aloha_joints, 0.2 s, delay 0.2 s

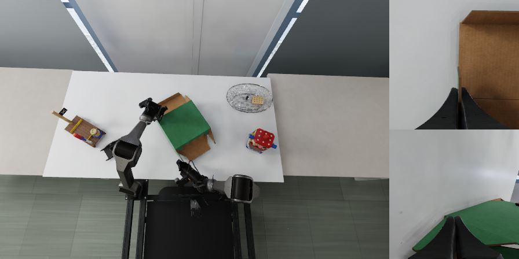R joints 85 103 -34 52 -36 -114, 146 67 66, 54 60 -59, 39 44 81, 0. L joints -18 114 -85 13 59 -60, 415 226 94, 18 17 -97, 58 -81 -3, 3. Camera 0 0 1108, 32 -2 -95, 3 -100 3
[-0.321, 1.990, -1.479, 0.219, 1.021, -1.054, 0.03, 1.486, 1.794, -0.586, 0.914, -0.621, -1.996, 0.00]

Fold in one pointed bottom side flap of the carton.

[-0.328, 2.005, -1.459, 0.283, 1.002, -1.013, 0.00, 1.362, 1.843, -0.552, 0.786, -0.604, -1.880, 0.00]
